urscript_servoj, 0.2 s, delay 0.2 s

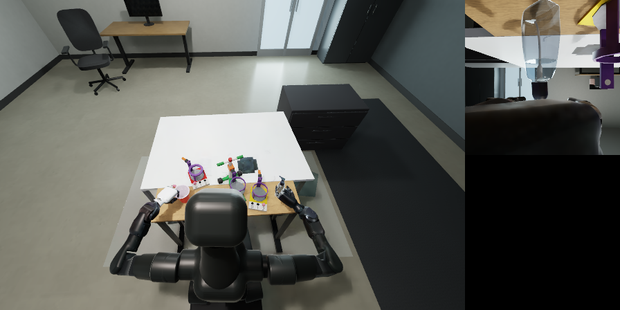R joints -13 -54 17 7 -123 9 -46, 464 -333 139, 94 1 -34, -1 100 0, 57, tips -55 85 167, -60 158 180, -50 91 113, -69 94 108, -86 95 101. L joints -9 53 -1 -15 33 -11 -28, 404 314 97, 18 -11 -98, 85 -49 22, 5, tips -4 123 149, -3 155 158, 16 107 102, 27 112 103, 43 113 105. Camera -95 -35 1141, 63 1 -78, 2 -100 0
servoj([-0.2236, -0.9459, 0.2925, 0.1135, -2.1397, 0.1564, -0.8084]) # right
rq_move(80) # right
set_thumb([-0.055, 0.085, 0.167]) # right
set_index([-0.060, 0.158, 0.180]) # right
set_middle([-0.050, 0.091, 0.113]) # right
set_ring([-0.069, 0.094, 0.108]) # right
set_little([-0.086, 0.095, 0.101]) # right
servoj([-0.1641, 0.9231, -0.0243, -0.2670, 0.5746, -0.1984, -0.4965]) # left
rq_move(240) # left
set_thumb([-0.004, 0.123, 0.149]) # left
set_index([-0.003, 0.155, 0.158]) # left
set_middle([0.016, 0.107, 0.102]) # left
set_ring([0.027, 0.112, 0.103]) # left
set_little([0.043, 0.113, 0.105]) # left

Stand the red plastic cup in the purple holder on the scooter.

rq_move(65) # right
set_index([-0.060, 0.157, 0.180]) # right
servoj([-0.1714, 0.9374, -0.0183, -0.2822, 0.5563, -0.1841, -0.5132]) # left
rq_move(250) # left
